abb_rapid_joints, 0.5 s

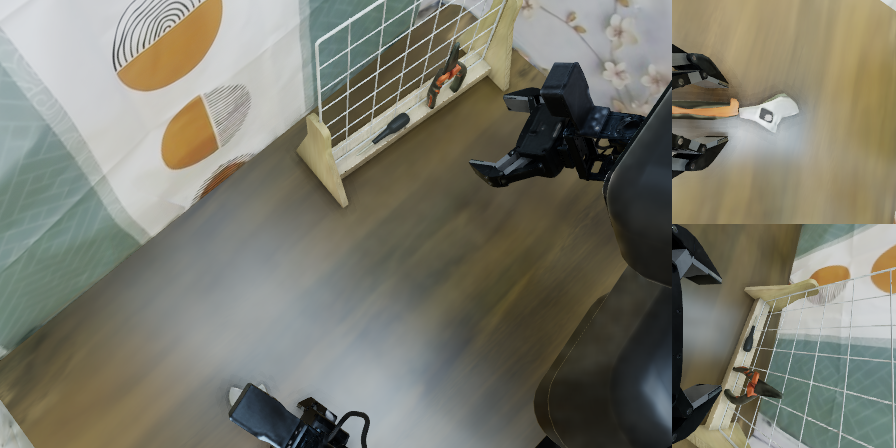R joints 57 -9 -3 -144 -5 29 4, 263 -224 163, 82 14 -56, 16 -99 0, 107. L joints 32 39 -12 -122 69 43 47, 225 252 21, 37 3 -93, 8 -100 0, 59. Camera 178 213 944, 20 -25 -95, -78 -62 0
T_ROB_R: MoveAbsJ [56.6,-9.5,-2.8,-143.5,-4.9,29.1,4.0], vmax, fine, tool0;
T_ROB_R: g_MoveTo 106.6;
T_ROB_L: MoveAbsJ [32.5,39.3,-12.0,-121.8,68.6,42.5,47.2], vmax, fine, tool0;
T_ROB_L: g_MoveTo 58.6;

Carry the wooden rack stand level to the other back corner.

T_ROB_R: MoveAbsJ [55.6,-13.7,-5.6,-143.1,-12.8,31.3,-1.0], vmax, fine, tool0;
T_ROB_R: g_MoveTo 96.7;
T_ROB_L: MoveAbsJ [33.5,40.2,-8.1,-131.1,76.3,46.9,55.8], vmax, fine, tool0;
T_ROB_L: g_MoveTo 59.3;
